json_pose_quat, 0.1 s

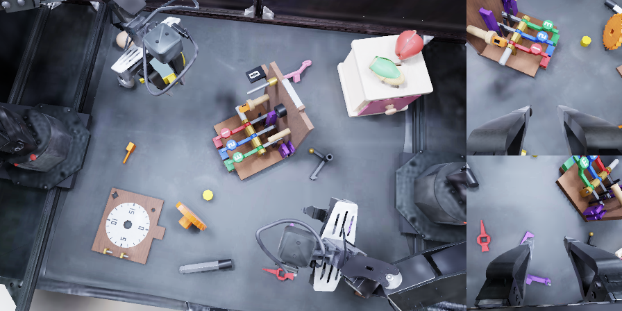R -107 -142 124, 33 40 -85, 94 -13 30, 43. L 136 147 151, -36 -43 -83, -83 55 7, 27. Camera -128 -18 718, 23 4 -97, 13 -99 -1
{"right": {"position": [-0.107, -0.142, 0.124], "rotation": [0.036, -0.703, -0.658, -0.268], "gripper": 0.043}, "left": {"position": [0.136, 0.147, 0.151], "rotation": [0.273, 0.463, -0.836, 0.107], "gripper": 0.027}}

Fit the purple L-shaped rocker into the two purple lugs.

{"right": {"position": [-0.116, -0.164, 0.107], "rotation": [0.057, -0.716, -0.631, -0.293], "gripper": 0.044}, "left": {"position": [0.125, 0.173, 0.165], "rotation": [0.221, 0.486, -0.838, 0.117], "gripper": 0.029}}
